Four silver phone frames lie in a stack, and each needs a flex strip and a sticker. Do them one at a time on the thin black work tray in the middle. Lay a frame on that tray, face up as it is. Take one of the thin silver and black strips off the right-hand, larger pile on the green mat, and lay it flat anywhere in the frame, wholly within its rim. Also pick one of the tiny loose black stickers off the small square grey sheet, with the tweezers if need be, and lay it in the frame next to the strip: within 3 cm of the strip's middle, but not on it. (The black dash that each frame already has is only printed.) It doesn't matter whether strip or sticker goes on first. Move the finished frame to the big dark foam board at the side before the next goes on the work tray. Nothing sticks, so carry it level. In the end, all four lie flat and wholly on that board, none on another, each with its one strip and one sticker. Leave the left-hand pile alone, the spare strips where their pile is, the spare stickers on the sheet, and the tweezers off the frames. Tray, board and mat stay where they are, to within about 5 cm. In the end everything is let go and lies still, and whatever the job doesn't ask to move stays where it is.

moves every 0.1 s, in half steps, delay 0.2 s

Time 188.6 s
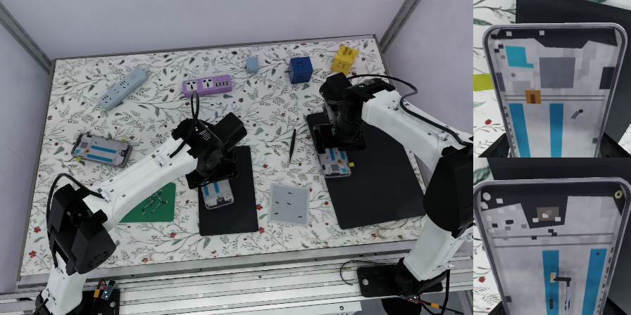C569 R571687329504600492600496508076 L488685304503600502598497520075

R637470583512478503500 L516518475493516509490
R626482574508480503500 L504516482495510508490
R588504549504482502500 L501516486495508508490
R555516531502484502500 L501518486495506506490
R524516520504486502500 L503518488497506506490
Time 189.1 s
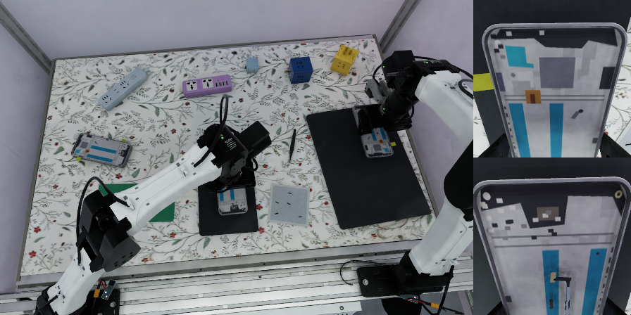C569 R597685341503600497599498512076 L494685302502600501599498511075

R508514523506488503500 L503520488498506504490
R504508522508492503500 L503518490498504504490
R504504518506496503500 L503514492
R505502515506496503500 L501512494
R505500513 L500508498
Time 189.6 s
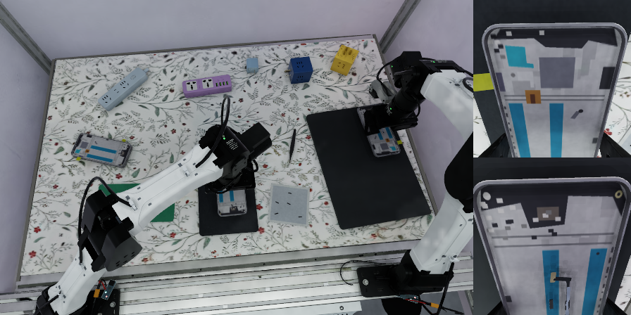C569 R602689343503600496599498517076 L494686301500600499600500509075

R503500512
R503498510
R503498510
R503498508
R501498506
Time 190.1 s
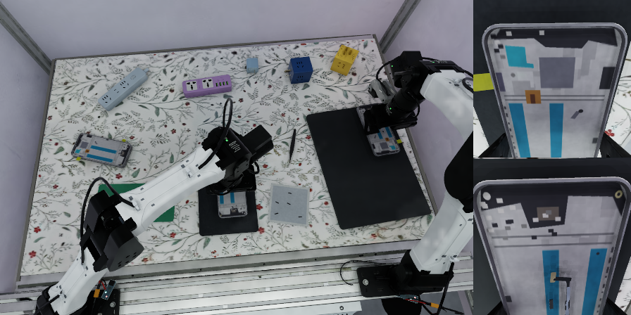C569 R602689344503600497598498518076 L494687300500600499600500509075

R500498504
R498498504
R498498504
R498498504
R498498502
R498496502
R498496502
R498496502
R498496502
R498496502
R500496502
R500496502
R500496502
R500496502
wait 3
R500504496500502500490 L498504500
R501510492500500500504 L498510498
R501518492 L500514498
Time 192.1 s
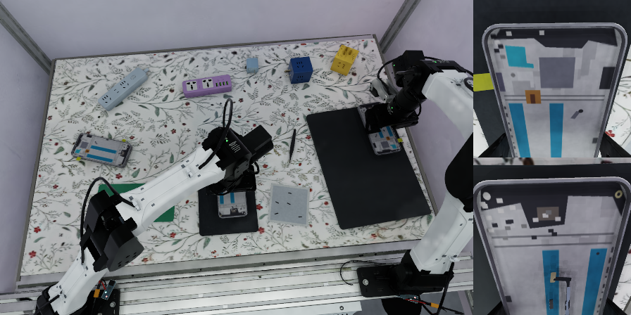C569 R602689344502600498598498519076 L494687300499600499600501509075

R501524490 L504512500
R501528488 L506508505
R501530488 L506508505
R501524490 L504508504
R501520488 L506508505
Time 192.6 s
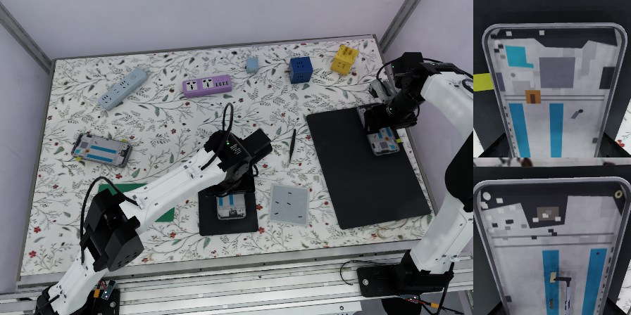C569 R602691345503600499598498519076 L493692300498600498600502509075

R501516488496502500519 L504508504
R501516486496500500519 L506508505
R502514484494500499515 L504508504
R500512484 L506508505
R499498486 L506504505
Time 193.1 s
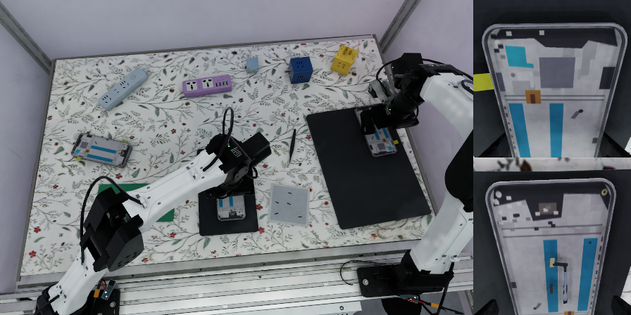C569 R602691345503600500598497518094 L493695300498600498600502509075

R499482488 L504502500
R486462481496498500500 L504500498500500496519
R470442473498494500500 L504498498500500496519
R434442456500482500500 L506496499500500496515
R403444441504474500500 L512492499499500494500
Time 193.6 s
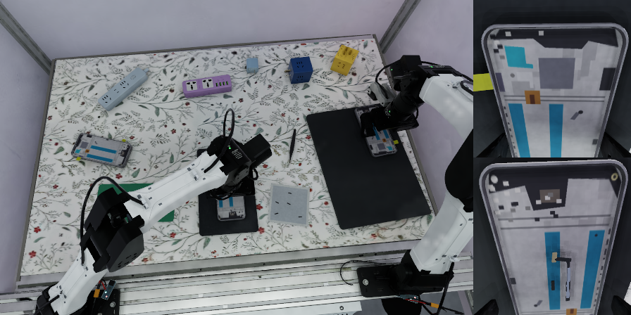C569 R602692342502600496598498519094 L492696300496600500600504508092

R369460417504462500460 L512478499499500494500
R357478402500458500460 L510464499499500494500
R356490404502454500460 L492448499501508492500
R360492410504454500465 L470434495499516492500
R362490413504454502470 L419438484499536494500
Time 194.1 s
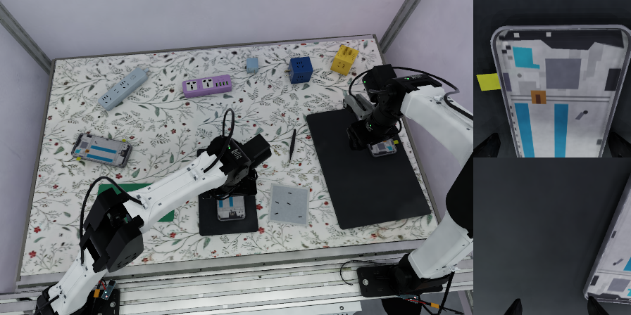C569 R580686327504600496590498543049 L493695300496600500600504508092

R360488412504452502487 L381438483499552492500
R360490410504454504500 L349444486501572488460
R362492407504454504500 L344452497504586484460
R364492407502458504500 L347464500506598482460
R366492409502462502500 L352474498506604482460
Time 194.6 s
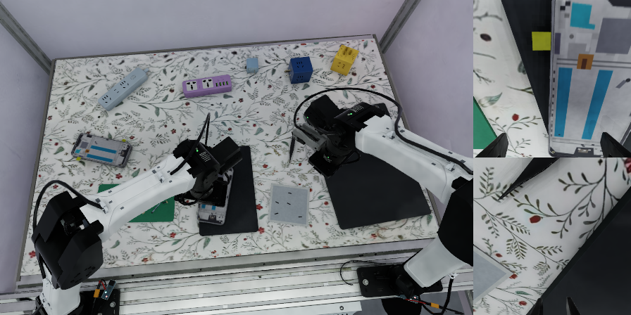C569 R551686310504600498569499573020 L467690293493600495598506480054

R383498423502470502500 L368482497505596484465
R396508436502478502500 L381488501507584485482
R436534458498490500500 L425508505507564487500
R462552478500496498500 L457526508507546489500
R480548496 L489530513507530491500
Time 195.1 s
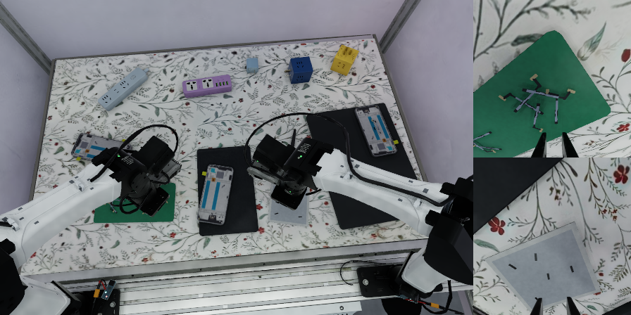C569 R530686294503600499549499587020 L440689289495600495580501440013

R488542499 L503526514507518493500
R496530498 L506512517507510493500
R498520498 L505506515505504494500
R500516496 L501502510
R503514494 L499502506
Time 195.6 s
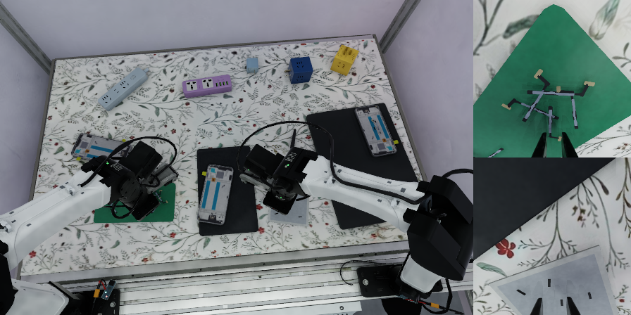C569 R526692294502600500549499587020 L436694290498600499569501427013

R505514492 L500502504
R505514492 L500502504
R505512492
R503508494
R500502496
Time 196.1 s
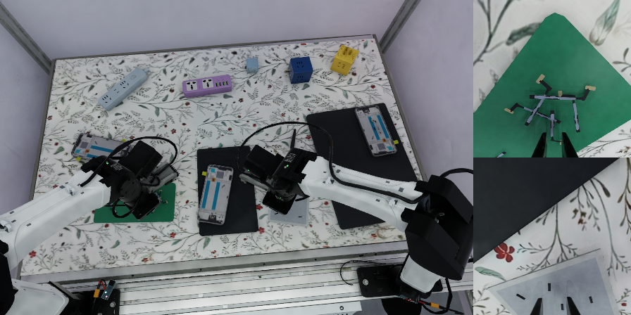C569 R527694293503600499549499587020 L436694291498600500568501427013

hold
hold
hold
hold
hold
